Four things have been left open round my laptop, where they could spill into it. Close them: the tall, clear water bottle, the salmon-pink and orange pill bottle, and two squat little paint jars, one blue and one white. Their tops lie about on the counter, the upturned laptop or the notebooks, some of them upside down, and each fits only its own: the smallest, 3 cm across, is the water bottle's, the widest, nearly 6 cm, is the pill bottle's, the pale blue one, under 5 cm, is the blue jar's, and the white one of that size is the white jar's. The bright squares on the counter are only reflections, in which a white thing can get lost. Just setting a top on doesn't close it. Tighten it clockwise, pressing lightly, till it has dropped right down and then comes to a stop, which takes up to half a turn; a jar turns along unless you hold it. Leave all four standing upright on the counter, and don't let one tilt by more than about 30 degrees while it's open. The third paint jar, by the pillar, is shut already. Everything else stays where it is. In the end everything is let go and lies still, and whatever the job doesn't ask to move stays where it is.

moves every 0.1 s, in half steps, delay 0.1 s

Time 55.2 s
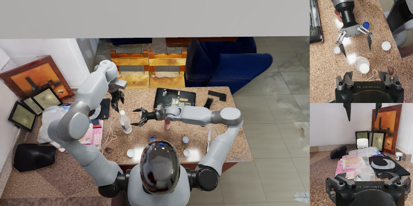C557 R457768396404528506507505600101e607710363 L448736396510599492469495405068e418646316

L548510484488478457500e436530502
L566504480481470438500e409548502
L574486483477464426500e392566498
L569462488471460417500e384582494
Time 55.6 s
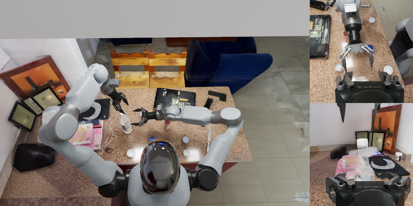C557 R458768396404528506507505600101e607710363 L461735393552585487487493401068e403655316

L554438497466458413500e385594486
L527420508464458410500e392604478
L500410518464462414500e404606473
L474414520465468423500e420602471
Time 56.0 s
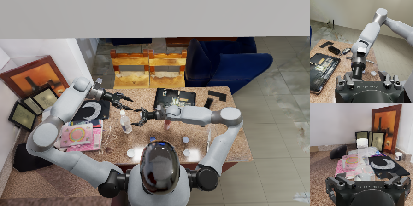C557 R458768396404528506508505600101e607710363 L468718394594533495505470405068e382673312

L460426521470476435500e438590470
L458444516478482450500e458570474
L471466511487488471500e476542482
L488492503493496489500e491516493
